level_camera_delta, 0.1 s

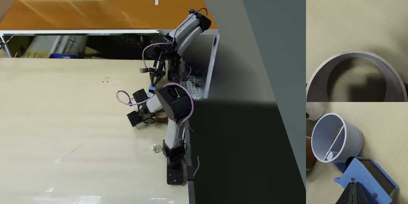R -1 1032 1140, -26 74 -62, -39 51 77, 0. L -80 1062 919, -29 83 48, 84 -1 53, 80. Camera 1099, 0 72 70, 100 0 0

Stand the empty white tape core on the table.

R501507507504502499500 L501501497499500500493
